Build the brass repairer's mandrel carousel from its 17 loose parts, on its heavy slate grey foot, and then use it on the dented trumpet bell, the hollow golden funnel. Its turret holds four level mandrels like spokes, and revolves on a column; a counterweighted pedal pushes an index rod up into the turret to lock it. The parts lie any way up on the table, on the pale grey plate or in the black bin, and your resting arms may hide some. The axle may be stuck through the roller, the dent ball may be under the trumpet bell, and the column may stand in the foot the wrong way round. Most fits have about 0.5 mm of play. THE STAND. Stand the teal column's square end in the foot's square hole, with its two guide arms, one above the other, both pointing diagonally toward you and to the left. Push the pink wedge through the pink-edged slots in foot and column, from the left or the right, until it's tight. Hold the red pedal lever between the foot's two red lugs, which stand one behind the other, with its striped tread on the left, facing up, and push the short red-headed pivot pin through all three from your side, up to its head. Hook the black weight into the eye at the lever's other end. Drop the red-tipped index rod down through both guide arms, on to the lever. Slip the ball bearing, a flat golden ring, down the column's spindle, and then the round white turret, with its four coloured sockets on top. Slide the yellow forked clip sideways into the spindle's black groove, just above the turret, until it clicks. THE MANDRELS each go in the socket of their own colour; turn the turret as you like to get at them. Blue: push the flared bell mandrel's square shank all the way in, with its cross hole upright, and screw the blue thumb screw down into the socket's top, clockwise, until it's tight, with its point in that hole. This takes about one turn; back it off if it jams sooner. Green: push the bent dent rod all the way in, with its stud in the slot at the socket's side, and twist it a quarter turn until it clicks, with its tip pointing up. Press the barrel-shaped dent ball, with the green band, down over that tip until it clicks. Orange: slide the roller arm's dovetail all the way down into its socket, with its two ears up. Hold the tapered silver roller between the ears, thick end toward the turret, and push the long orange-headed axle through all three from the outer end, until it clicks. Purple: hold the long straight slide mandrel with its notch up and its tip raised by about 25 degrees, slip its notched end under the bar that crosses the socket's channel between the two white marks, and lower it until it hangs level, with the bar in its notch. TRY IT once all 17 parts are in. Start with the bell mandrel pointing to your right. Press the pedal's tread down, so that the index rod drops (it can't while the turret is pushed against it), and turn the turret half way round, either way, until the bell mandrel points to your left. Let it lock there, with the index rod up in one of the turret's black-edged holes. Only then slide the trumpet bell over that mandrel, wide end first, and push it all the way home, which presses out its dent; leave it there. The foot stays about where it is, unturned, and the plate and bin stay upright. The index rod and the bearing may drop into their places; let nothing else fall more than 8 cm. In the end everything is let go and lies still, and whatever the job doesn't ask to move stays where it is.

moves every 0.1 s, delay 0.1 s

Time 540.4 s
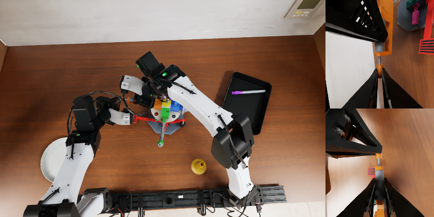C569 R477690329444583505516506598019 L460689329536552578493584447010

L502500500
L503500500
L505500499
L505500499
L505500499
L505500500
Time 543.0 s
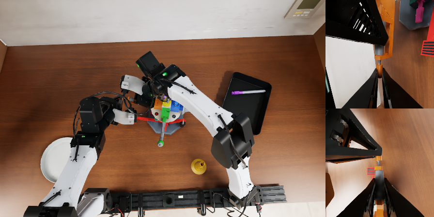C569 R477690329444583505517505598019 L461689329529552580493585448010

L514501496498506496491
L511501497498506496491
L509500497499506496491
L506500498499506496491
L500501499499504498491
R500501501502498500514 L500500500499504498491
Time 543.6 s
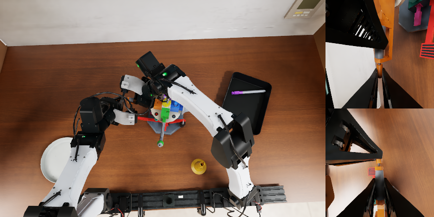C569 R477690329444582504518507598019 L462689329532552580493585448010

R501501501502498499512 L501500500499503498491
R501501502502498499509 L501500500499503498491
R503502503
R504502504
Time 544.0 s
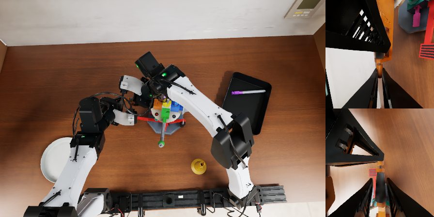C569 R476689328443582503516507598030 L463689328533551579493585448010

R504503503
R504503503
R503502503
R503502503
